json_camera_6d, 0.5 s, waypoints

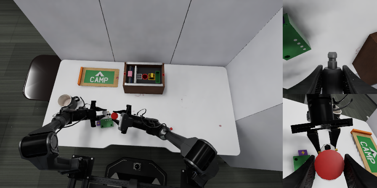R -137 115 837, -87 -16 46, 19 -98 2, 36. L -216 108 934, 66 0 75, 2 -100 -2, 25. Camera 996, 0 -38 -93
{"right": {"position": [-0.137, 0.115, 0.837], "rotation": [-0.451, -0.101, -0.887, 0.188, -0.982, 0.016], "gripper": 0.036}, "left": {"position": [-0.216, 0.108, 0.934], "rotation": [-0.748, -0.024, 0.663, 0.016, -1.000, -0.018], "gripper": 0.025}}

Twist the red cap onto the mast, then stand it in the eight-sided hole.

{"right": {"position": [-0.145, 0.113, 0.842], "rotation": [-0.473, -0.105, -0.875, 0.193, -0.981, 0.014], "gripper": 0.000}, "left": {"position": [-0.216, 0.108, 0.934], "rotation": [-0.749, -0.019, 0.662, 0.012, -1.000, -0.016], "gripper": 0.000}}
